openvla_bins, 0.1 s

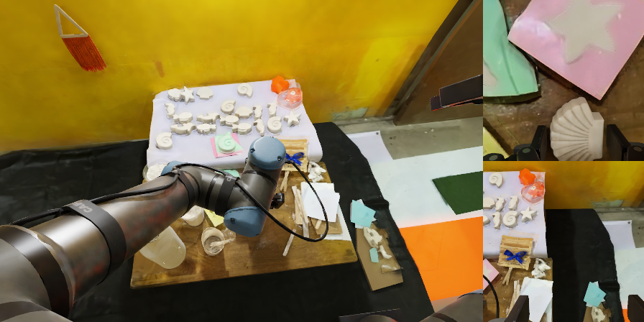R 362 -98 403, -4 2 100, 99 -9 4, 87. L 49 145 745, 0 51 86, 100 5 -3, 58. Camera 732, 0 -52 -85

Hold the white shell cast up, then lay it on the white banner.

128 128 128 128 128 128 254 128 128 128 128 128 128 166
